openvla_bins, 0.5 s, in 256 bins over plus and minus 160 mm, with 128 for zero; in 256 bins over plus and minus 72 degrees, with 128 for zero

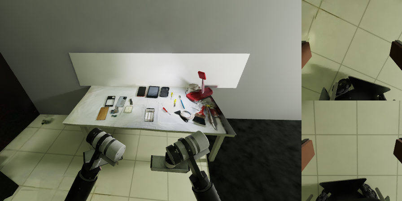R 78 315 662, 4 54 84, 100 4 -8, 74. L -201 311 690, -6 66 75, 94 -21 27, 74. Base. Camera 785, -1 -80 -60

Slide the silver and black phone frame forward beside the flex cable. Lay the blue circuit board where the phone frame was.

128 128 128 128 128 128 255 128 128 128 128 128 128 255 147 132 128
